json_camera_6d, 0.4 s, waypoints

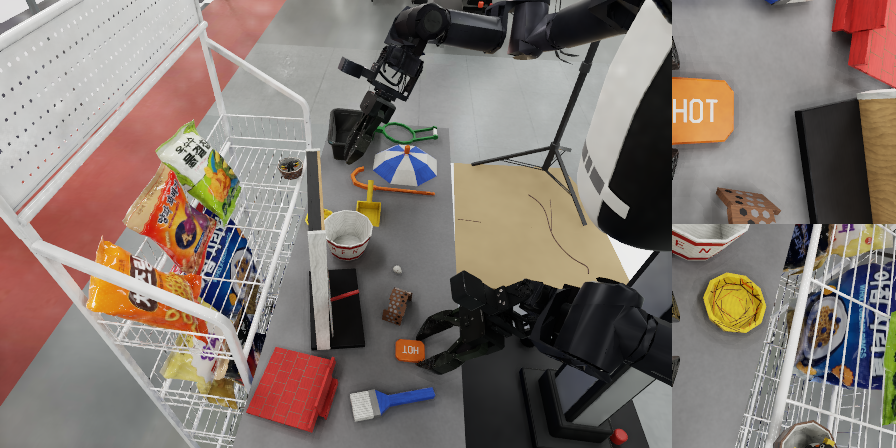R 32 -163 1045, -47 80 36, -21 -50 84, 24. L 163 246 815, -63 49 60, 11 -71 70, 56. Camera 763, -1 -70 -71
{"right": {"position": [0.032, -0.163, 1.045], "rotation": [-0.857, -0.317, -0.406, -0.211, -0.502, 0.838], "gripper": 0.024}, "left": {"position": [0.163, 0.246, 0.815], "rotation": [-0.765, -0.510, -0.393, 0.112, -0.707, 0.699], "gripper": 0.056}}

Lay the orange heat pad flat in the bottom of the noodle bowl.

{"right": {"position": [0.032, -0.163, 1.043], "rotation": [-0.857, -0.318, -0.406, -0.211, -0.501, 0.839], "gripper": 0.024}, "left": {"position": [0.162, 0.245, 0.815], "rotation": [-0.767, -0.509, -0.391, 0.113, -0.707, 0.698], "gripper": 0.000}}
